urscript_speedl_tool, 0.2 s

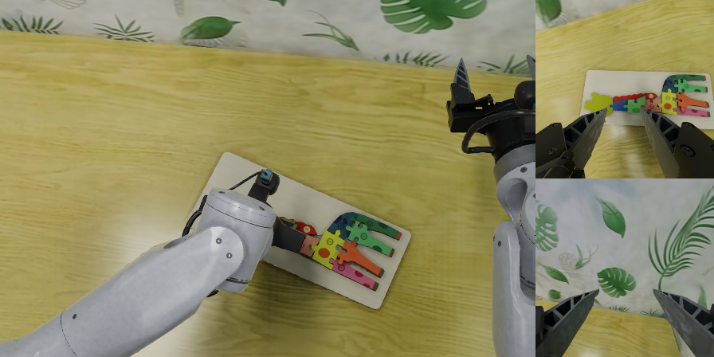R 276 781 427, -3 29 96, 100 -3 3, 78. L -12 992 294, 11 92 38, 93 4 -37, 48. Camera 1084, 0 94 34, 100 0 0

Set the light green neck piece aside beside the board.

speedl(in_tool([0.000, 0.000, 0.000, 0.00, 0.00, 0.00]), a=5) # right
rq_move(0) # right
speedl(in_tool([-0.029, 0.072, 0.044, -0.06, -0.26, 0.09]), a=5) # left
rq_move(101) # left
